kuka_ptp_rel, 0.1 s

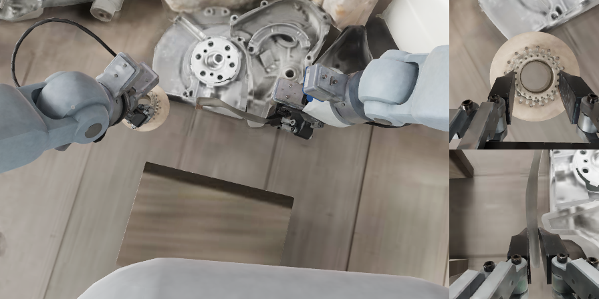R joints 24 64 -113 83 72 0 -13, 449 -33 156, 9 52 -85, 99 -14 2, 10. L joints 6 -37 70 -94 -74 32 -18, 473 200 136, 38 -16 -91, -61 -78 -12, 38. Camera 90 20 1186, 28 2 -96, 8 -100 0

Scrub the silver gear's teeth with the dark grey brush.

R: PTP_REL {A1 -1.41, A2 0.53, A3 1.73, A4 0.79, A5 3.19, A6 -1.71, A7 4.41}
R: GRIP(0.0)
L: PTP_REL {A1 -0.15, A2 0.05, A3 -0.05, A4 -0.47, A5 -0.26, A6 0.32, A7 -0.47}
L: GRIP(19.5)
